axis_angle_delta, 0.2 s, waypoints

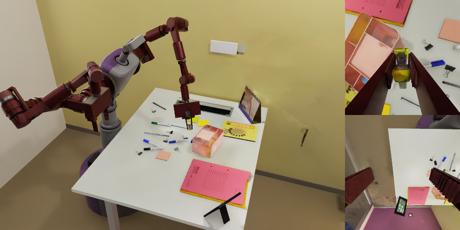R 182 -473 417, 0 1 -100, -1 100 1, 92. L 489 2 138, 29 -35 -89, -92 -37 -15, 20. Camera 918 -1470 1279, -29 77 -56, 94 35 0

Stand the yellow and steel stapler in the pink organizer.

right position: 0.0 0.0 0.0; rotation: 0.10 -0.99 -0.10 0.1
left position: 3.8 1.4 4.0; rotation: -0.42 -0.15 0.89 19.1; gripper: 0.0
